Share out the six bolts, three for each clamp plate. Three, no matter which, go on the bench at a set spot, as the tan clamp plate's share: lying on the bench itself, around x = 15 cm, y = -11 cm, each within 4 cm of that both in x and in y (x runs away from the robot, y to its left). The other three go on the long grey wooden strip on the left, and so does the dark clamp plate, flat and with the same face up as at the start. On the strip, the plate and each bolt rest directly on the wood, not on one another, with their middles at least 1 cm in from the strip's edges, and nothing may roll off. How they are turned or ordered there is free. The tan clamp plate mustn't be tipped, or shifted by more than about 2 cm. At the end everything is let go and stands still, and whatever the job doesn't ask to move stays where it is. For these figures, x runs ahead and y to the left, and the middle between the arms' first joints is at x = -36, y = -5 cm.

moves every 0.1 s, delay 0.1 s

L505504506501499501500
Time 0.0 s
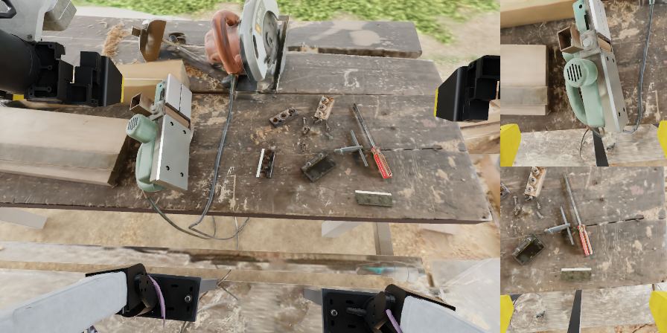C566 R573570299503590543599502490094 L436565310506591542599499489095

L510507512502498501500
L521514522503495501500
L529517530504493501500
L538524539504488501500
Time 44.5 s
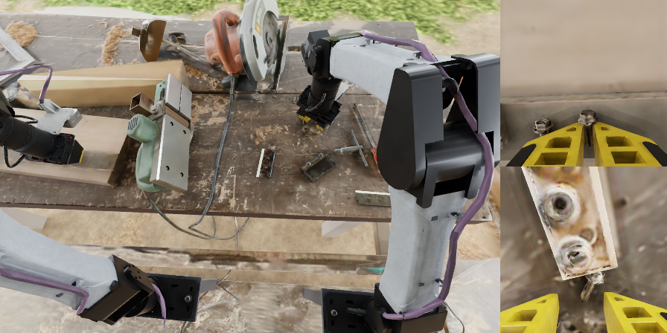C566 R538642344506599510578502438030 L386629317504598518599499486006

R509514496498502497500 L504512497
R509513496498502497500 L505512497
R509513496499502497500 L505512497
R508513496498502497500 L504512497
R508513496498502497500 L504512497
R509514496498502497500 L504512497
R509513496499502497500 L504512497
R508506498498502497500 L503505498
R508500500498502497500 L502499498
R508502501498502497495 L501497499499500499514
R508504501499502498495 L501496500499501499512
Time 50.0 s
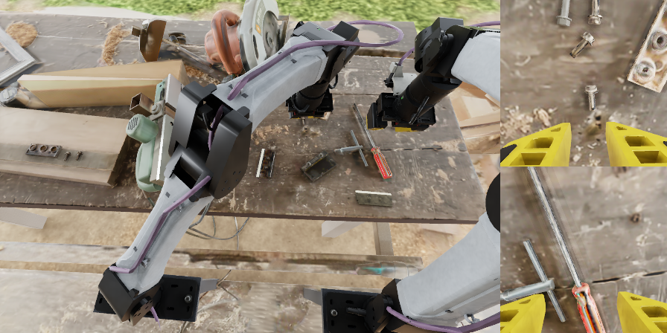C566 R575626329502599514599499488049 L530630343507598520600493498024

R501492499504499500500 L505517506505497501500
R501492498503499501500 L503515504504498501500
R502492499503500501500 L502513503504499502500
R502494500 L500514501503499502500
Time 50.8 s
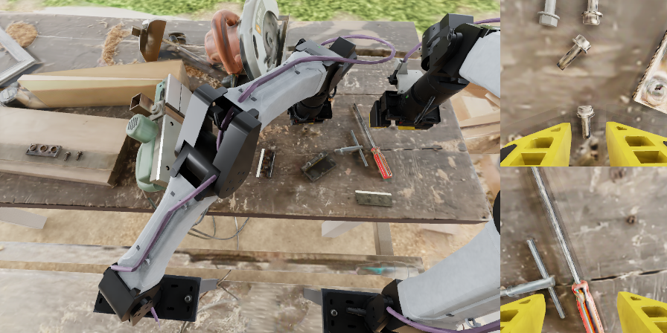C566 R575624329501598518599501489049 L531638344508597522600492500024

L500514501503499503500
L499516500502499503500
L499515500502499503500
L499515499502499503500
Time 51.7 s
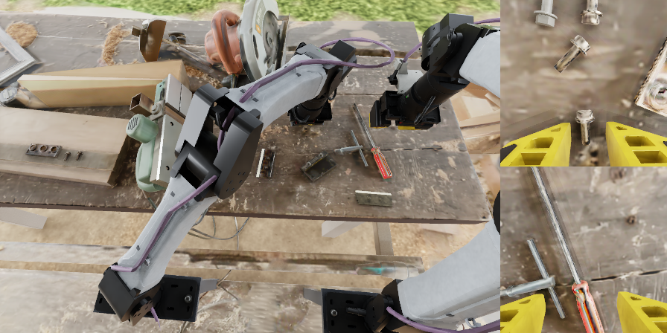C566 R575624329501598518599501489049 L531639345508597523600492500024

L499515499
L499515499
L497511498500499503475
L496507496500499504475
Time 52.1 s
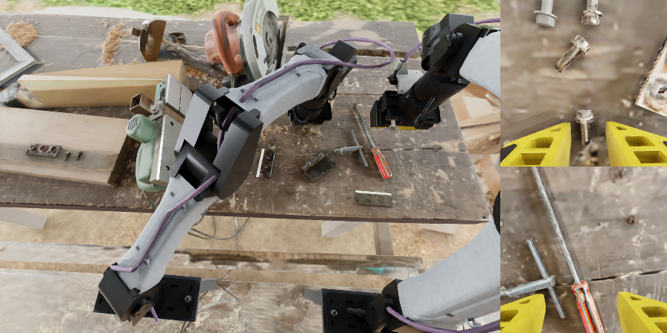C566 R575624329501598518599501489049 L531639345507597523600492500009

L495506495499499504491
L493505493498499505494
L491497490497499506494
L489488488496499507494
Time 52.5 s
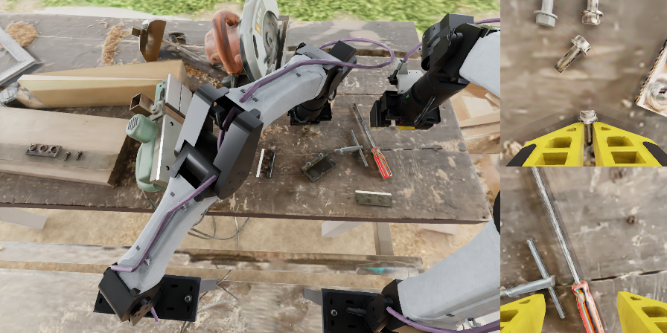C566 R575624329501598518599501489049 L531639344506597522600494500006

L491471494499499504494
L494457501503500500494
L478451501505500498494
L462444498506501497494
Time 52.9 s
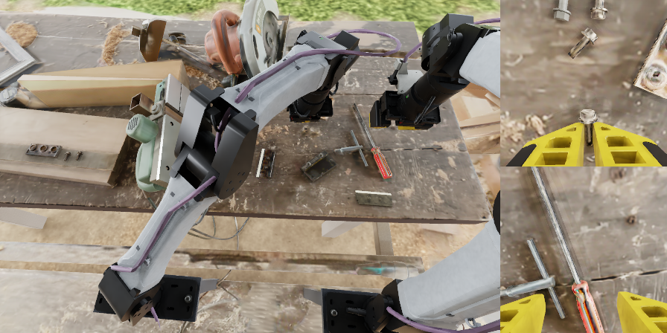C566 R575624329501598518599501489049 L529633343505598520600495500006

L442436492505502498494
L434430493506502497494
L432437490505503498494
L433447484502505500494
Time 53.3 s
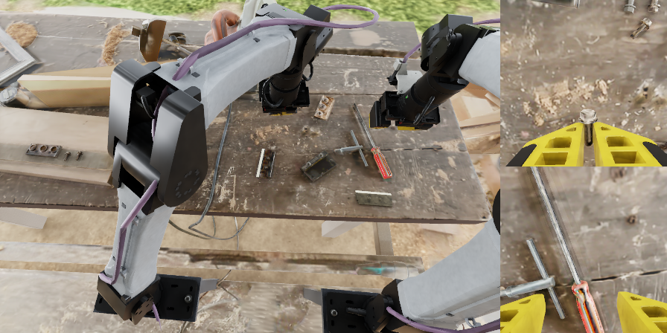C566 R575624329501598518599501489049 L511617339505598520600495501006

L434456481501506500494
L432460479500506501494
L430464478501506501494
L429465480502507500494
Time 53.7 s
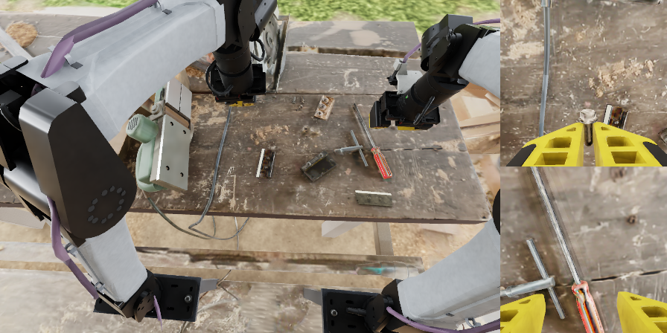C566 R575624329501598518599501489049 L489603334506598519600494499006

L428472479503507500494
L428477480503508500494
L428484479503508500494
L429487480503509500494
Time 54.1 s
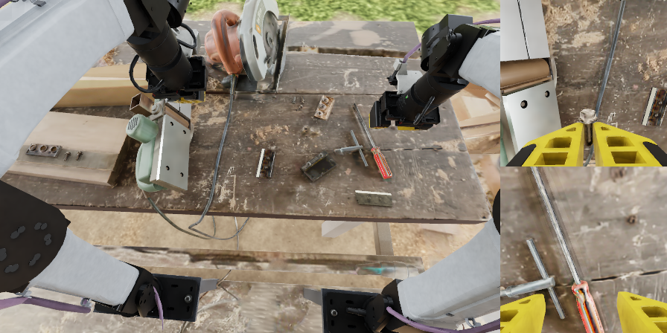C566 R575624329501598518599501489049 L464595330508597521600493499006

L429492479502509501494
L430494479502510501494
L431497478502510501494
L431498477503511501494
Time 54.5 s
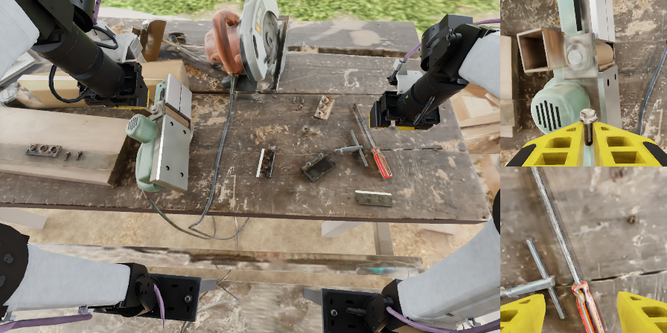C566 R575624329501598518599501489049 L438593325508597522600492498006

L429497481505511503494
L428496486507511504494
L424505495509512508494
L420514505512512511494
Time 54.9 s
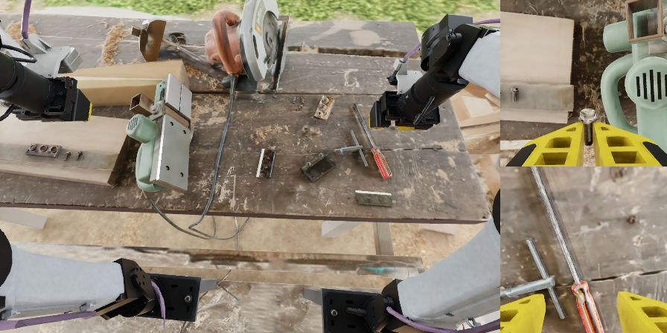C566 R575624329501598518599501489049 L412593318507597524600493496006

L435536513511511512494
L452554516510510512494
L478564509506509508494
L491563506503507504494
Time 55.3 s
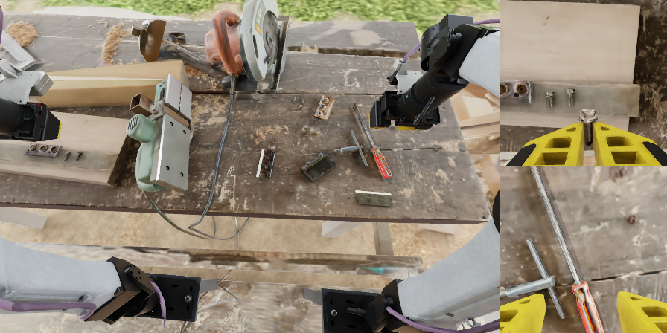C566 R575624329501598518599501489049 L393606317502596528600500491006

L497549502502505502494
L499538500501503501494
L501526498501502500494
L503519497500501499494
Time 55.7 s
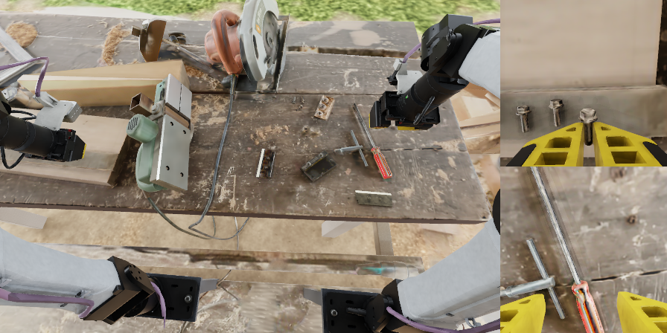C566 R575624329501598518599501489049 L393624316505597525599499486006

L502514498
L502512499
L501512499
L501512500
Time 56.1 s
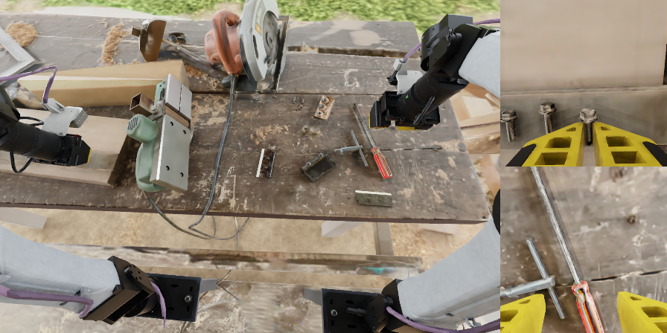C566 R575624329501598518599501489049 L393626315505597524599498486006

L501512500
L501512501
L503513498
L504515496500501499494
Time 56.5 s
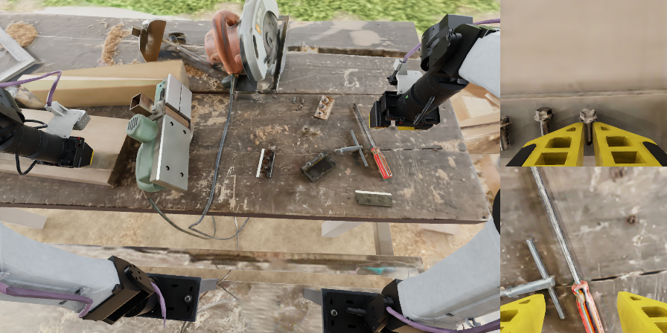C566 R575624329501598518599501489049 L393629315505597524599498486006

L504513496
L504513496
L504513496
L504513496
L504513496
L504513496
L504513496
L504513496
L505506495498501498494
L505500494496501497494
L506499494496501497514
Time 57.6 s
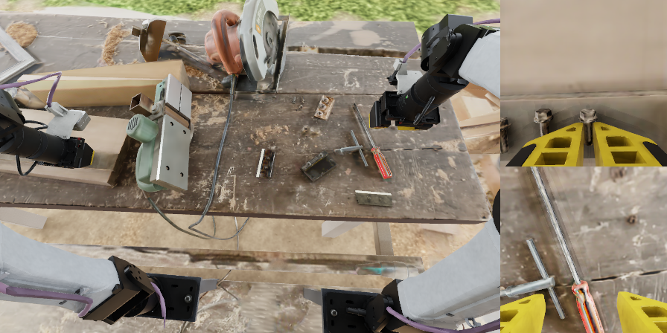C566 R575624329501598518599501489049 L393629315506597525599498486006

L505497494497501497512
L508490490496501497510
L510481488495501496500
L506467489496501496511
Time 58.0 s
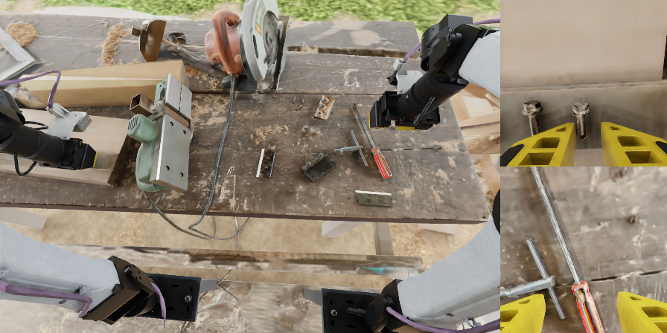C566 R575624329501598518599501489049 L395628313509598520599494486017

L502455490497501497511
L489451495501500499524
L480452498503500501519
L475462502505501503513
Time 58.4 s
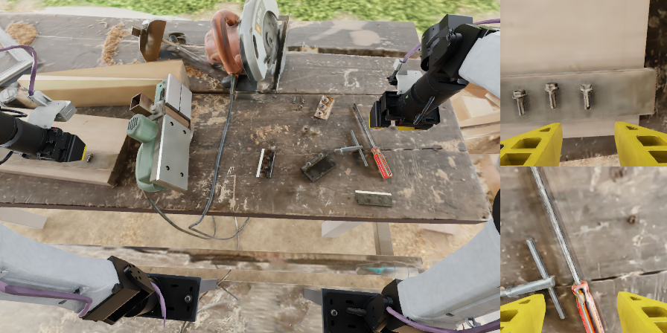C566 R575624329501598518599501489049 L392617313510598518599492487041

L474472505506502505500
L486488504503502502500
L496498501
L502501500
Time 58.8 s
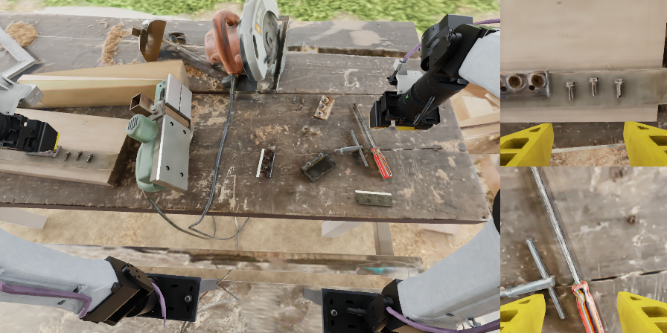C566 R575624329501598518599501489049 L384608315505597524599498487048

L503500500
hold
hold
hold
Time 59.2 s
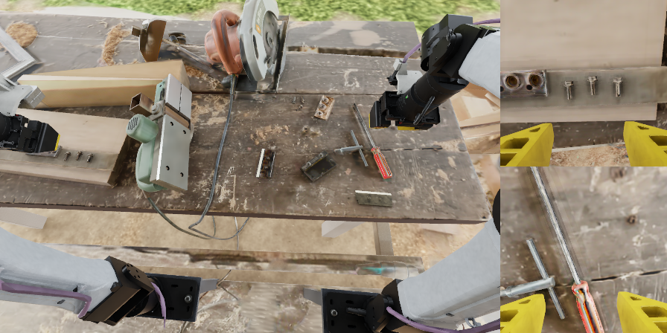C566 R575624329501598518599501489049 L384608314506597523599497486048

hold
hold
hold
hold
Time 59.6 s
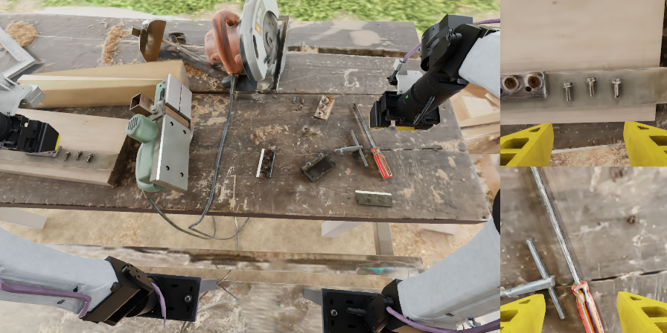C566 R575624329501598518599501489049 L384608315507597523599497486048

hold
hold
hold
hold
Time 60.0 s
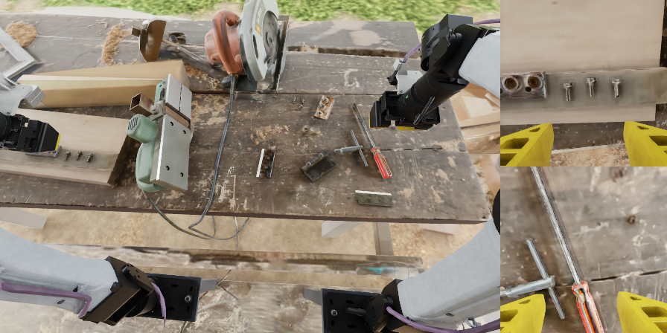C566 R575624329501598518599501489049 L384608315507597523599497486048

hold
hold
hold
hold
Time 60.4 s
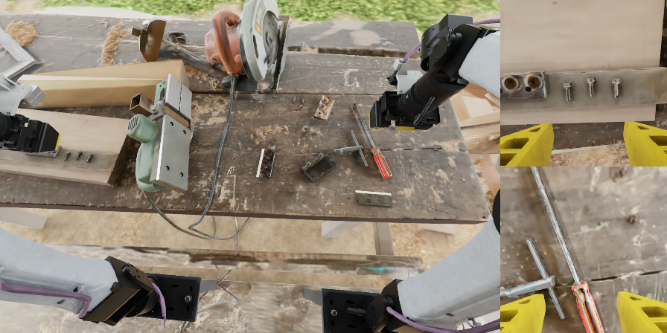C566 R575624329501598518599501489049 L384608315507597523599497486048

done
